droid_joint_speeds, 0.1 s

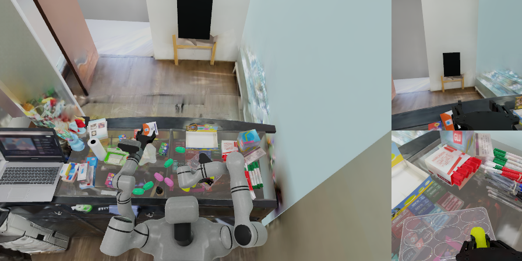R joints 98 90 -145 -93 -100 -105 330, 326 -121 27, 32 -38 -87, -77 -64 0, 22. L joints -23 -123 68 123 158 68 -172, 524 218 169, 95 -16 -25, -17 -99 -2, 62. Camera -145 -20 1156, 57 -2 -82, 1 -100 3

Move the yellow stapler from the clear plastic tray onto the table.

[0.03, 0.04, -0.01, 0.08, 0.02, -0.02, -0.05, 0.80, 0.00, 0.00, 0.00, 0.00, 0.00, 0.00, 0.00, 0.00]
